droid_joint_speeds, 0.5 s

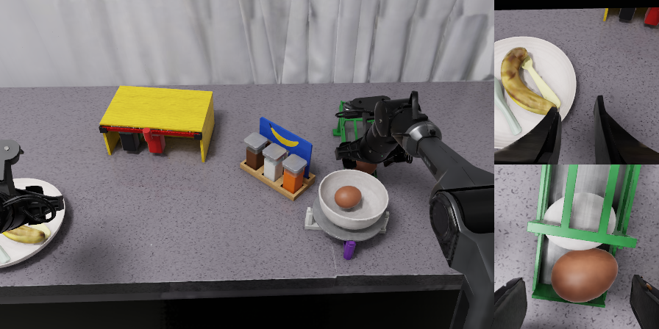R joints 6 105 -86 -2 51 1, 457 -251 60, 43 0 -90, 10 -99 5, 76. L joints 23 44 -51 -15 55 19, 231 338 185, 74 11 -66, 14 -99 0, 30. Camera -251 0 726, 72 0 -69, 0 -100 0

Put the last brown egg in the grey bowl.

[-0.03, 0.07, 0.02, 0.04, -0.08, -0.14, 0.23, 0.00, 0.00, 0.00, 0.00, 0.00, 0.00, 0.70]
